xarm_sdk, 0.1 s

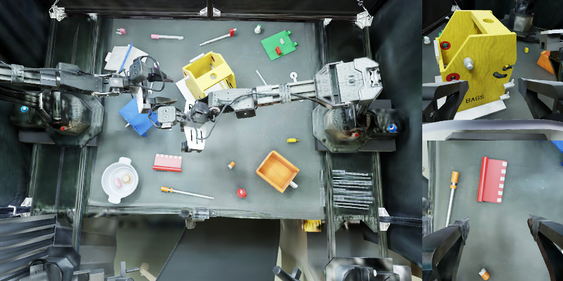R -94 71 162, -27 44 -85, 96 9 -26, 62. L 58 110 184, 12 -92 -38, -97 -18 14, 63. Camera -267 -11 1064, 19 0 -98, 2 -100 1
right.set_servo_cartesian([-94.4, 71.2, 162.2, -163.1, -27.0, 87.8])
right.set_gripper_position(842)
left.set_servo_cartesian([57.6, 109.7, 184.2, 159.9, -66.0, -60.8])
left.set_gripper_position(850)

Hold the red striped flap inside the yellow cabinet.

right.set_servo_cartesian([-112.0, 74.2, 131.8, -162.6, -25.5, 86.5])
right.set_gripper_position(846)
left.set_servo_cartesian([57.4, 109.6, 184.2, 159.9, -66.0, -60.8])
